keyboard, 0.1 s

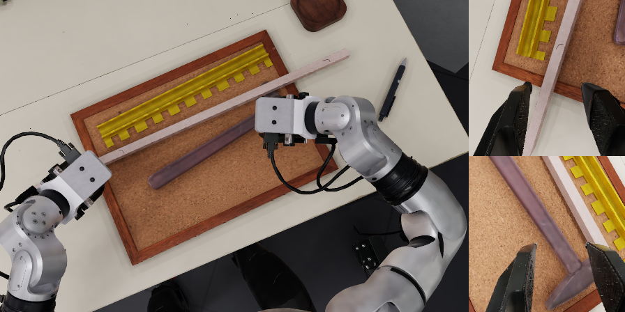R 50 753 221, -63 75 19, 3 -22 98, 41. L -231 752 135, 22 79 57, 66 31 -68, 41. Camera 850, 0 98 21, 100 0 0

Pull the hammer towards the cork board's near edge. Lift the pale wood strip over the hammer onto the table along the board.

R> a1 f1 w1 q3 l3 x1 L> a4 f1 s1 k2 e1 j3 x2
